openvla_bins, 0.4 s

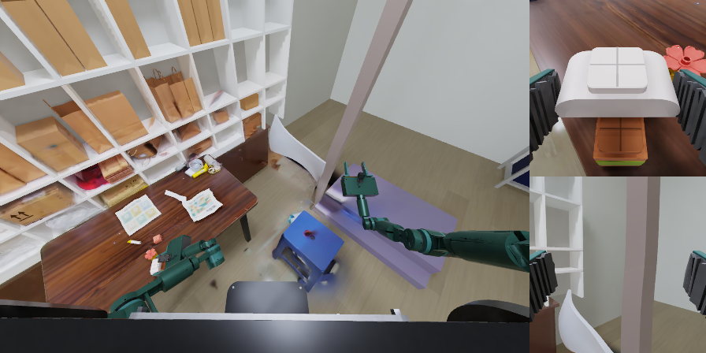R 463 -61 886, 0 -94 35, 100 0 -2, 80. L -464 389 753, -85 45 29, -18 -75 63, 64. Base. Camera 891, -1 -64 -77

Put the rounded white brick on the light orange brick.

128 128 128 128 128 128 255 129 130 133 129 130 130 185 128 128 128
